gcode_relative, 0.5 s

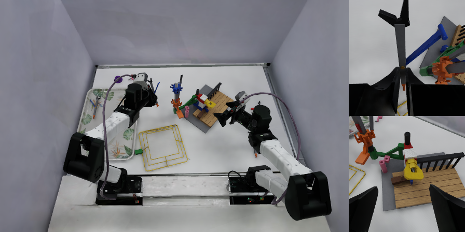R 308 -173 190, 75 64 -16, 65 -76 1, 82. L 395 150 171, 84 -35 -42, -20 -91 35, 9. Camera -173 54 959, 50 0 -87, -1 -100 0

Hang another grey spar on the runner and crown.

T1 G91 G1 X0.0 Y0.0 Z0.0 A0.0 B0.0 C0.0 S83.0
T2 G91 G1 X-7.3 Y-40.9 Z17.8 A-1.9 B-14.4 C-1.9 S0.0
